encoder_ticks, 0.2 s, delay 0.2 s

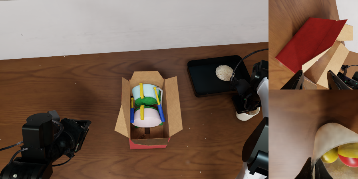R joints -25 123 101 -66 4 -34, 378 -446 81, 2 -10 -100, 14 -98 10, 5. L joints -11 61 60 -43 22 -71, 293 140 258, 61 -46 -64, 51 -39 77, 27. Camera 69 3 896, 47 -3 -88, -8 -100 -1
1769,3447,3200,1301,2097,1660,5,1924,2741,2725,1559,2296,1238,27

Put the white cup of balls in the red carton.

1773,3427,3311,1171,2099,1665,0,1924,2741,2725,1559,2296,1238,28
